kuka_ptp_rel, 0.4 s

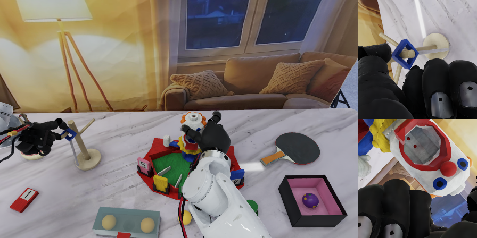R joints -83 -89 62 -86 -37 34 -28, 571 -73 174, 72 52 -46, -55 83 7, 86, tips -89 -77 188, -84 -196 203, -50 -116 104, -25 -109 113, -14 -106 107. L joints 25 -20 -8 -95 -96 41 35, 540 347 197, 66 -59 -46, 2 63 -78, 40, tips -27 111 211, -13 153 212, -23 116 122, -2 109 119, 11 106 111. Camera 82 -8 695, 72 1 -69, 0 -100 -1

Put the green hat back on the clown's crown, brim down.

R: PTP_REL {A1 -11.81, A2 17.19, A3 1.92, A4 -17.25, A5 1.35, A6 -1.78, A7 10.11}
R: GRIP(87.9)
L: PTP_REL {A1 -1.04, A2 3.15, A3 -0.43, A4 -0.89, A5 0.92, A6 1.51, A7 -2.74}
L: GRIP(43.2)
